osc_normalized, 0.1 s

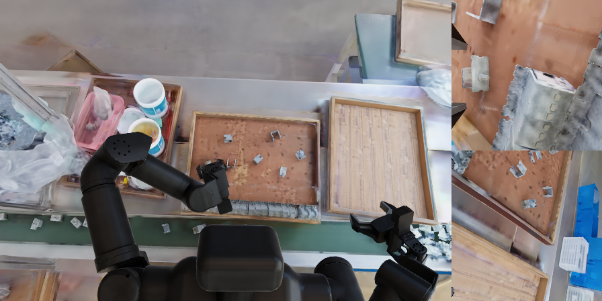R 260 -419 215, 75 35 -56, 40 -92 -4, 107. L 404 93 136, 54 21 -82, -36 93 0, 57. Camera 47 19 1227, 36 2 -93, 5 -100 0

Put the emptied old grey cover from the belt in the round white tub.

[0.000, 0.000, 0.000, 0.000, 0.000, 0.000, -1.00, -0.045, 0.043, 0.059, -0.090, 0.021, 0.082, -0.08]
